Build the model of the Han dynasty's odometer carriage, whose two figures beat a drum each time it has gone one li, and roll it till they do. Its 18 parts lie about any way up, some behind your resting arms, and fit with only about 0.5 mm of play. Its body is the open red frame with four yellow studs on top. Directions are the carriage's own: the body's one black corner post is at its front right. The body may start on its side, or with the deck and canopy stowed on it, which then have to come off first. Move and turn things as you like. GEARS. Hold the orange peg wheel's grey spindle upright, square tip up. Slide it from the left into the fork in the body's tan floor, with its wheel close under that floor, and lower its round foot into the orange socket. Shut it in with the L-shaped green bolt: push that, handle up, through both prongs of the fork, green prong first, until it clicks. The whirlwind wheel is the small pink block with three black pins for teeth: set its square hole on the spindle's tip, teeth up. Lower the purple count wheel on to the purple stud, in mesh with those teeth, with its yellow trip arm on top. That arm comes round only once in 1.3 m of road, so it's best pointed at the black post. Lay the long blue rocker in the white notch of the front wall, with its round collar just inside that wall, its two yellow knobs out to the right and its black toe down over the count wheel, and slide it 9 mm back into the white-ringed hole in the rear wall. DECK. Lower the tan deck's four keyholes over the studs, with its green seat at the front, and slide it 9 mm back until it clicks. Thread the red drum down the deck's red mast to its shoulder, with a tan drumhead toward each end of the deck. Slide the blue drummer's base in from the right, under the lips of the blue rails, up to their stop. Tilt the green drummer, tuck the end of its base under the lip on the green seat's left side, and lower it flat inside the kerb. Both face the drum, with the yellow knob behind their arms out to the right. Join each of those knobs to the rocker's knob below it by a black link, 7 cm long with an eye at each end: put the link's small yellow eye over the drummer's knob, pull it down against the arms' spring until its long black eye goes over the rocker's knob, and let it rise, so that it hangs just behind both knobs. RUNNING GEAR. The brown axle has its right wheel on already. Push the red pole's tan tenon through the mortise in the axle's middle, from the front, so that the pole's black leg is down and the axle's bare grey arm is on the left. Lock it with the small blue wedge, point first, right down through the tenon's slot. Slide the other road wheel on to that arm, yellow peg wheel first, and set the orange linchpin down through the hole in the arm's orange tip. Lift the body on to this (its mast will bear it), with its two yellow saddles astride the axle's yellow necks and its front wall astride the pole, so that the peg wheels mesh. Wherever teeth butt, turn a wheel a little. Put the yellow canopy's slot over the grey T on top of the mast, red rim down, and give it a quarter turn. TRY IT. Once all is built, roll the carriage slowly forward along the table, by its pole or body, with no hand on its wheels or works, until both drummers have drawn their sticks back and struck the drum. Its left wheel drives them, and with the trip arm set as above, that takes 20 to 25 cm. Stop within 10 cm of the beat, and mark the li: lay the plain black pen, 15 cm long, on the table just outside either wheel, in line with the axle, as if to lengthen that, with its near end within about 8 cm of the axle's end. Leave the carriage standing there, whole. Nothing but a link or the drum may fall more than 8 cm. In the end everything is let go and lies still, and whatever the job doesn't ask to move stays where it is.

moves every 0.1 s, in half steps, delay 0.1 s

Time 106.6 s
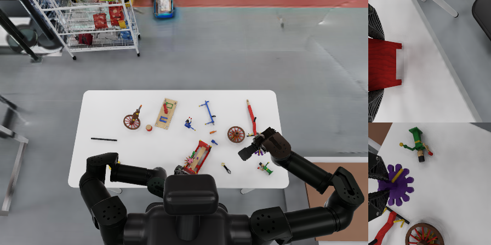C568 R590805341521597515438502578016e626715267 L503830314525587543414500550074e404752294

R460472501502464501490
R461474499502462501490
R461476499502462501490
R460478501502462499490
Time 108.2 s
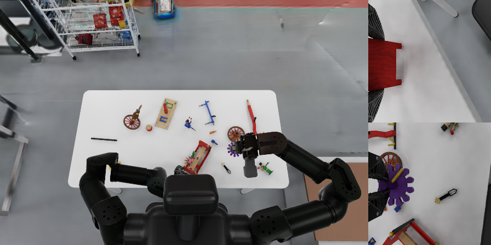C568 R556794336496597525401501483016e623715276 L503830314525587543414500550074e404752294

R454492501502462501490
R456492500502462501490
R456492500502462501490
R456494500502462501490e475516536
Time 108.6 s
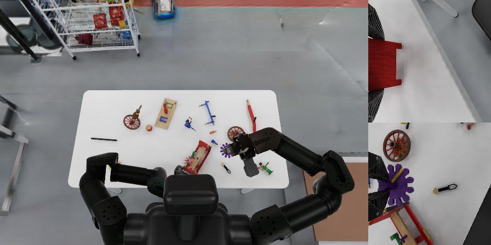C568 R547793335489597522410500457016e619716283 L503830314525587543414500550074e404752294

R454496499502464501490e472518538
R453500497502464501490
R455502497502462501490
R455502497500462500490
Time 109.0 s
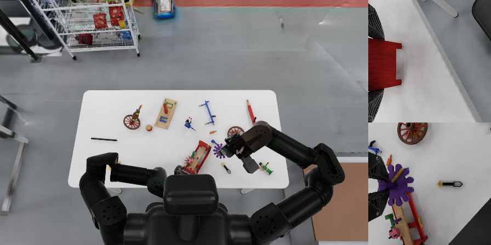C568 R538793334483597519425500434016e614718290 L503830314525587543414500550074e404752294

R457502498500464500490
R455502497502462501490
R457504498502462501490
R455506497502464501490
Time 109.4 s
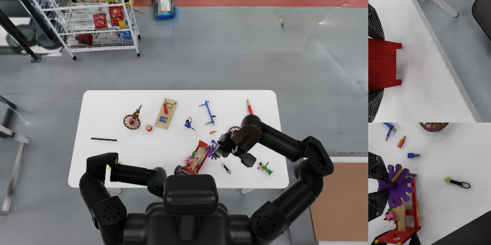C568 R530794332479597514446500416016e607721297 L503830314525587543414500550074e404752294

R455508497501464502490e469500527
R456510494499462502490e474494524
R462510495502460499490
R460514493502462499490
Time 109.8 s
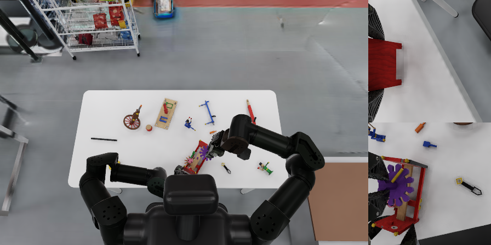C568 R521796331475597507471500404016e601722302 L503830314525587543414500550074e404752294

R463518491500462500490
R468518495500464500490e489450518
R484512498502478499490e492452514
R492512500503482497490
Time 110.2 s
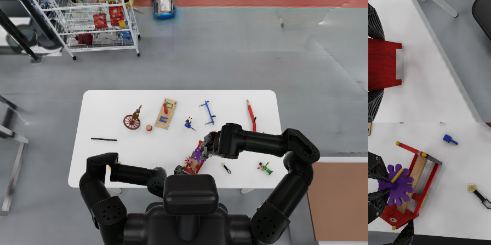C568 R514800330474597501496500400016e598718306 L503830314525587543414500550074e404752294

R488514499502482499490
R488514499500482500490
R492512500500490500490
R497512503
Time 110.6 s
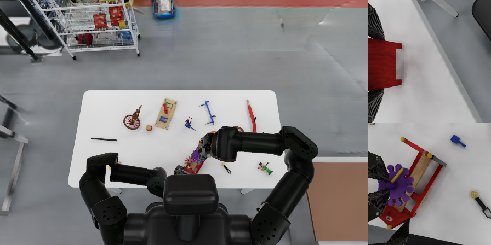C568 R512803329474597498507500400016e596715307 L503830314525587543414500550074e404752294

R496512501500498500490
R496514501500496500490e494494505
R496510499e494492505
R499504502
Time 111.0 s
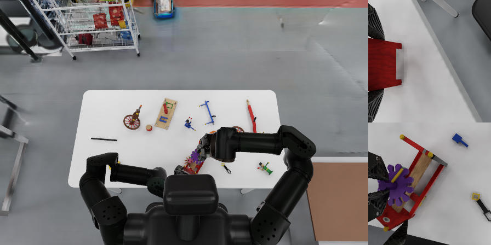C568 R511805329474597497509500400016e595715308 L503830314525587543414500550074e404752294

hold
hold
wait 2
R498498499
R500504500
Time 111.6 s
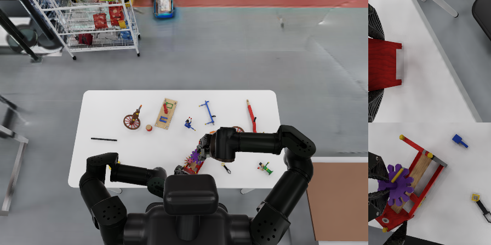C568 R511805329474597498509500400016e595714308 L503830314525587543414500550074e404752294

R500510500
R500514500
R501516498
R501516498
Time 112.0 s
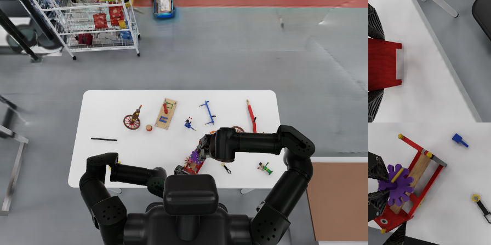C568 R511807329474597498509500400016e595715308 L503830314525587543414500550074e404752294

R500516500
R500516500
R500514500
R500512500
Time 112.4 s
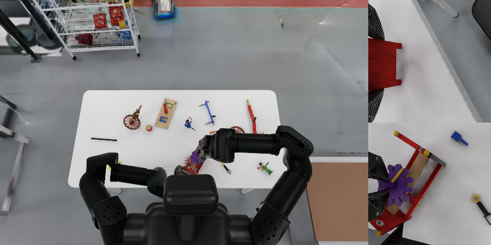C568 R511810329474597498509500400016e595716308 L503830314525587543414500550074e404752294

R500512500
R500512500
R500510500
R500510500
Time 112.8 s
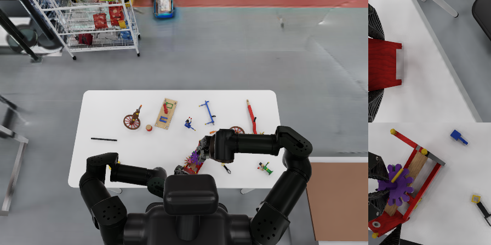C568 R511812329474597498509500400016e595717308 L503830314525587543414500550074e404752294

R500510500
R500510500
R500510500
R500508500
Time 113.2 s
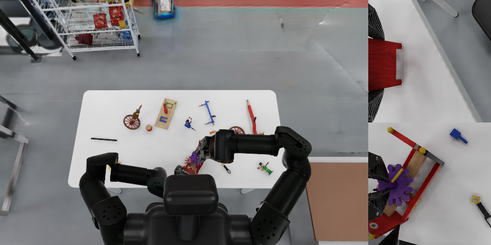C568 R511813329474597498509500400016e594718308 L503830314525587543414500550074e404752294

R500504500
hold
hold
R500502500501500502514
R500502500501500502511
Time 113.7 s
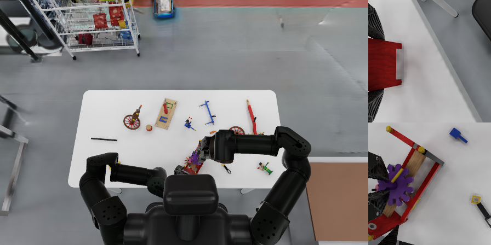C568 R511814329474597498509500400016e594718308 L503830314525587543414500550074e404752294

R501500498500500500509
hold
hold
hold
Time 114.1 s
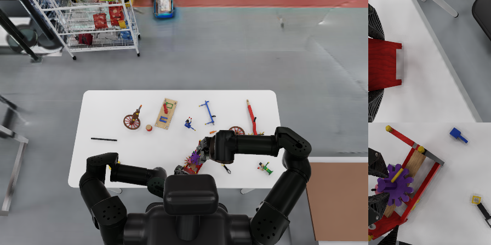C568 R511814329474597498509500400025e595718308 L503830314525587543414500550074e404752294

hold
R502492501
R506484502
R508472502
R510464503
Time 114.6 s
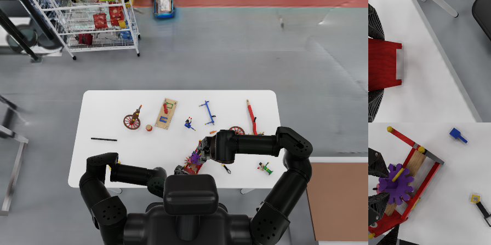C568 R512812329474597498509500400025e596716307 L503830314525587543414500550074e404752294

R509454505
R513448506
R507466504
R503488505
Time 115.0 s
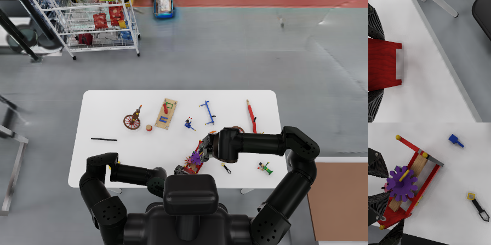C568 R514804329474596498509500400025e598713306 L503830314525587543414500550074e404752294

hold
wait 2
R507482506502504501500
R511466512502508501500
R514462531505518504500
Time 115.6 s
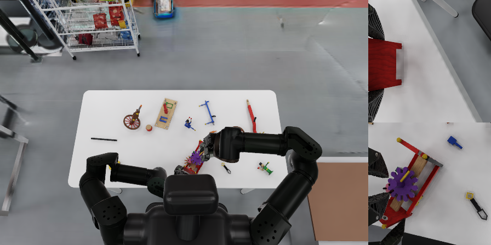C568 R515801329474597498507500400025e599712306 L503830314525587543414500550074e404752294

R514466546507528504500
R517480557507534504500
R513490562507536504500
R514502567507538504500
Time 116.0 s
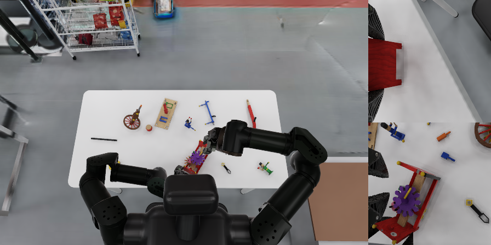C568 R518796339472596509487505401025e601712304 L503830314525587543414500550074e404752294

R512506568507536504500e495506503
R510514567507536506500e493504504
R513516570507536504500
R507514540504520501500
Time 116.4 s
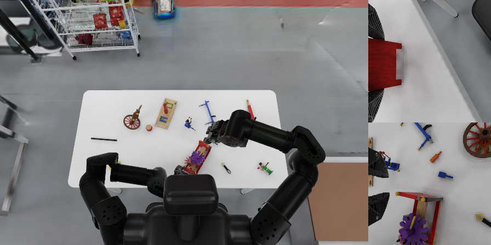C568 R521797354473594522461510408025e600714305 L503830314525587543414500550074e404752294

R504514538503520503500
R506518558505530504500
R507516541503522503500
R503516540503520503500
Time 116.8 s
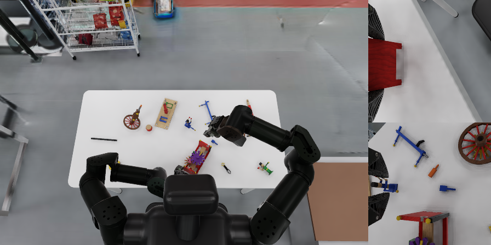C568 R523800364477593530446513417025e598718306 L503830314525587543414500550074e404752294

R506520558505528504500
R504518543503522503500
R503520540503522503500
R504524557507528504500
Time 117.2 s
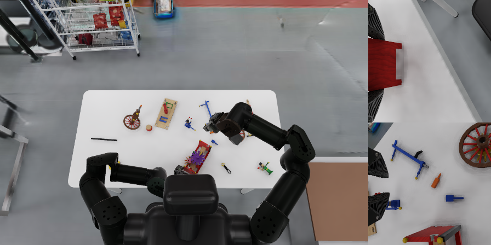C568 R524803375481591537431515429025e595722307 L503830314525587543414500550074e404752294

R504522543503522503500
R505524541503522503500
R504526557505528504500
R505526541503522503500
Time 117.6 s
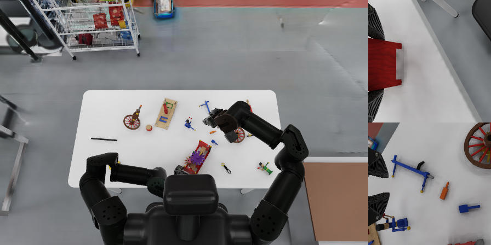C568 R525807384485589543421516441025e591725308 L503830314525587543414500550074e404752294

R502526542503522503500
R503530553505526504500
R502530542503522503500
R503528532503518503500
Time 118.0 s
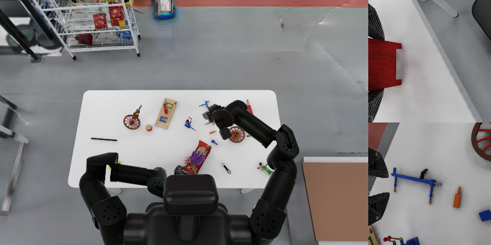C568 R526812394491587548412516456025e585729310 L503830314525587543414500550074e404752294

R503524534503518503500
R502524528502516501500
R502520523502512501500
R499512512502506501500
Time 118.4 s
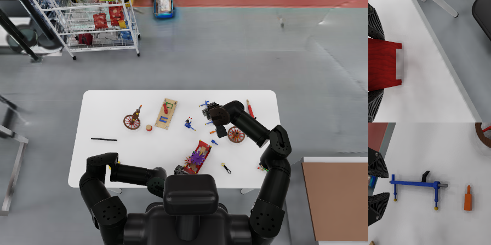C568 R527817400496586551407515467025e580733311 L503830314525587543414500550074e404752294

R500512508
R499512510500502500500
R499514510
R500514508500502500500
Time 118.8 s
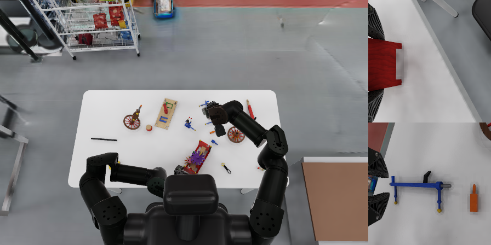C568 R527819403497586552406515469025e578733312 L503830314525587543414500550074e404752294

R500514508500504500500
R500514506
R499514504
R499510502
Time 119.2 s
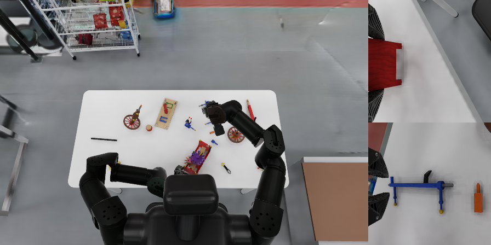C568 R527821405497585552405515471025e576734313 L503830314525587543414500550074e404752294

R498506499
R499504498
hold
hold
hold
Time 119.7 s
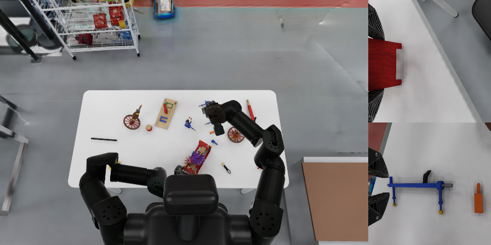C568 R527821405498586552405515471025e575734313 L503830314525587543414500550074e404752294

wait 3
R500514508
R499528516
R501538519
R501536519
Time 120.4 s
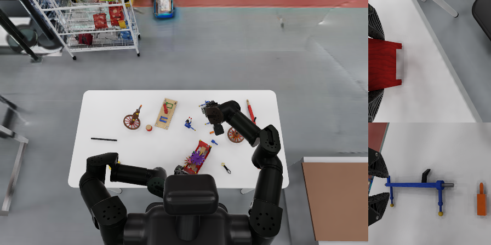C568 R527825407497585552406515471025e572735313 L503830314525587543414500550074e404752294

R502530515
R502516509
R502514507
R500514508
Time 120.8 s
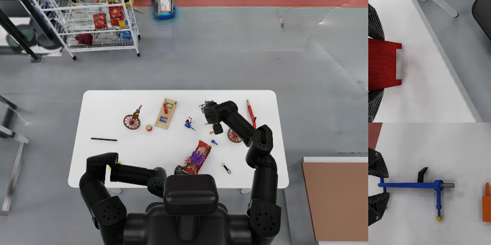C568 R527830410497586552406515471025e566736314 L503830314525587543414500550074e404752294

R500516508
R500514506
R503510505
R500510506
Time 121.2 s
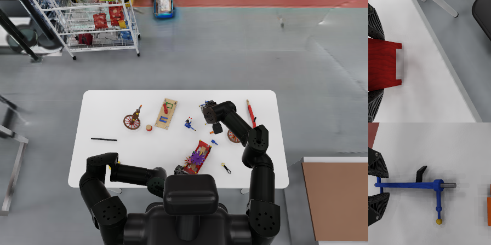C568 R527833411497586552406515471025e562737314 L503830314525587543414500550074e404752294

R500510506
R500508506
R501506502500502500475
R502502501500502500475
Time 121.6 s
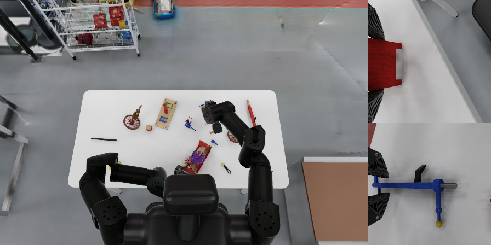C568 R527834412498586552406515471022e559737315 L503830314525587543414500550074e404752294

R500500500500500500483
R500500500500500500494
R500498500500500500494
R500498500500500500494
hold
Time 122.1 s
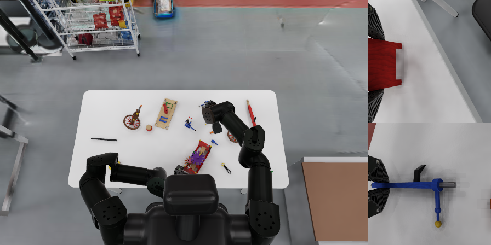C568 R527835412498585552406515471008e559737314 L503830314525587543414500550074e404752294

hold
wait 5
R500496500
R499490502
R499480502
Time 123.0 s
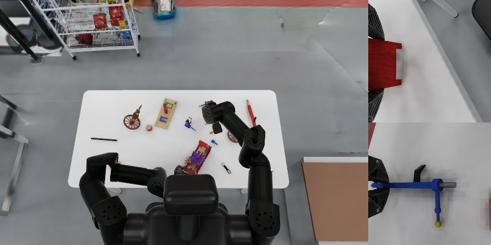C568 R527835412498586552406515471008e560737315 L503830314525587543414500550074e404752294

R497472503
R497460497501496502494
R496450493499490502494
R497446482499476502494
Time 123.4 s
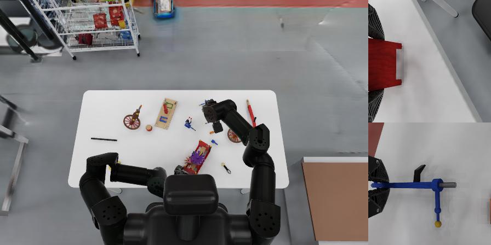C568 R527829411497586551406515469008e565735315 L503830314525587543414500550074e404752294

R489444474499466502494
R496452463498462499494
R493454459498460499494
R492458456498462499494
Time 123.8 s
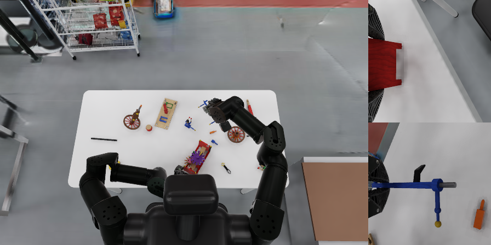C568 R525817404482587547418513444008e578727314 L503830314525587543414500550074e404752294

R492460454499462498494
R491464452498460499494
R493466450498460499494
R495468451500462500494
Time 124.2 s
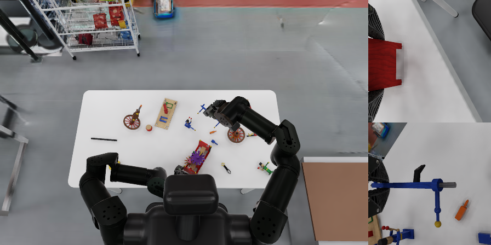C568 R523811395471587539434512426008e587721312 L503830314525587543414500550074e404752294

R492468450500462500494
R492470448498462499494
R490470449498460499494
R492472450498460499494
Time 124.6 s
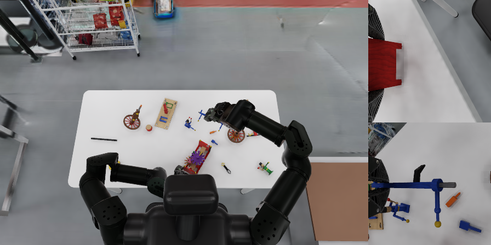C568 R521805384461588528457510410008e594715308 L503830314525587543414500550074e404752294

R492474448498462499494
R493476446498462499494
R493476446498462499494
R493478446498462499494
